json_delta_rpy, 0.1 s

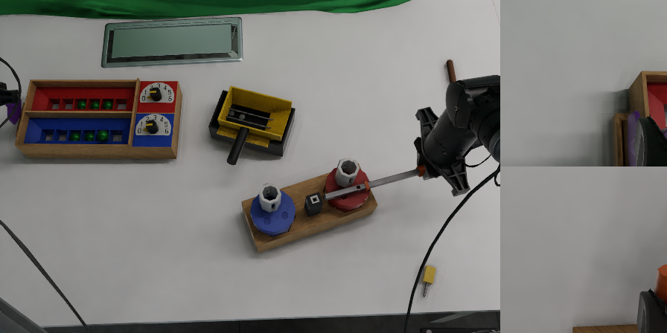R 293 -266 100, 0 -1 -100, -97 -23 0, 17. L 470 474 132, 64 -4 -76, -6 -100 0, 14. Camera -13 15 858, 39 2 -92, -4 -100 -4

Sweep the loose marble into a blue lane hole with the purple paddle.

{"right": {"position": {"x": -0.8, "y": 0.3, "z": -0.1}, "grip": 0.03}, "left": {"position": {"x": -5.4, "y": -15.7, "z": 4.7}, "rotation": {"roll": 0.1, "pitch": -0.1, "yaw": 0.1}, "grip": 0.03}}
